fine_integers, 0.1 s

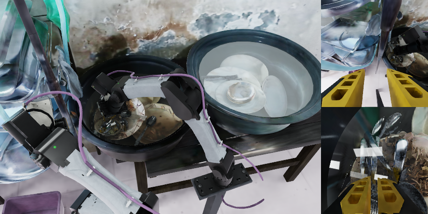R 399 97 66, 41 22 -88, 16 -97 -17, 8. L 189 274 312, 84 1 -55, 2 -100 2, 39. Camera -362 129 945, 62 -21 -76, -32 -95 0
39928,9688,6569,-28596,-1730,-6485,842,18873,27443,31162,27563,367,14928,3926

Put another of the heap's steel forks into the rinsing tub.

40236,10015,11155,-27406,-1743,-10159,196,18890,27453,31178,27567,366,14932,4004
